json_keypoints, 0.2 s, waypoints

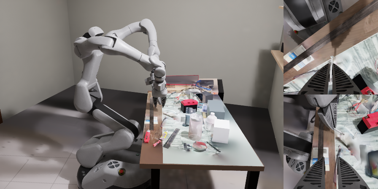R 514 -57 123, -11 41 -91, 96 27 1, 40. L 481 92 83, 25 -8 -97, 29 96 -1, 8. Camera 972 -1666 815, -32 88 -34, 94 34 0
{"right": {"points": [526.9, -106.3, 231.3, 484.9, -65.1, 122.5, 542.7, -49.0, 122.8]}, "left": {"points": [451.5, 101.6, 198.9, 485.3, 105.2, 83.0, 477.2, 78.5, 83.1]}}

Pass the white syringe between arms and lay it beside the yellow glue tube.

{"right": {"points": [508.9, -58.9, 236.7, 463.3, -22.4, 127.6, 520.6, -1.3, 127.7]}, "left": {"points": [444.9, 103.7, 210.9, 476.2, 94.2, 95.0, 465.2, 77.5, 95.1]}}
